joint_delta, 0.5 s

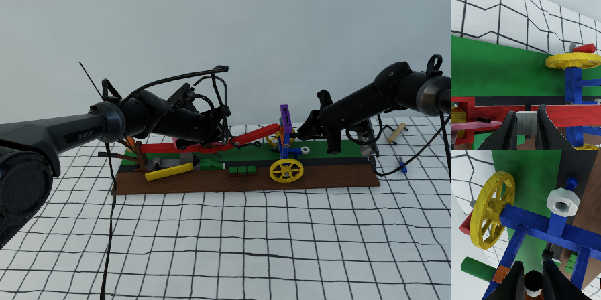R joints 4 120 -94 47 52 62, 486 -133 109, 32 59 -74, -92 -1 -40, 12. L joints -17 114 -83 -56 29 14, 480 52 125, 48 -58 -66, -1 -75 66, 11. Camera -9 26 550, 72 3 -70, 0 -100 -5

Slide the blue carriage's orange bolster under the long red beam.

R546511480486485546488 L500500500500500500489
